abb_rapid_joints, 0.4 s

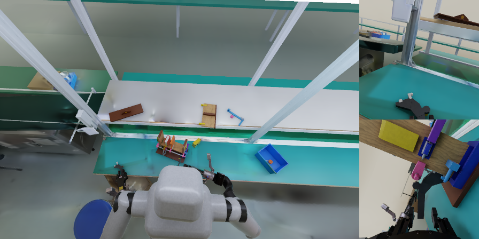R joints -20 33 -21 -91 66 26 52, 256 -41 65, 30 95 0, 35 -11 -93, 32. L joints 57 21 -4 -91 -50 -48 -5, 192 436 17, 94 32 -13, 34 -91 24, 28. Camera 12 8 1196, 49 1 -87, 6 -100 2
T_ROB_R: MoveAbsJ [-20.2,33.0,-21.0,-90.6,65.9,25.5,51.9], vmax, fine, tool0;
T_ROB_R: g_MoveTo 32.0;
T_ROB_L: MoveAbsJ [57.1,21.4,-4.0,-90.8,-49.8,-48.1,-5.4], vmax, fine, tool0;
T_ROB_L: g_MoveTo 27.9;

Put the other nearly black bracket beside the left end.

T_ROB_R: g_MoveTo 33.5;
T_ROB_L: MoveAbsJ [56.7,21.5,-4.1,-90.7,-49.8,-47.8,-5.3], vmax, fine, tool0;
T_ROB_L: g_MoveTo 0.0;
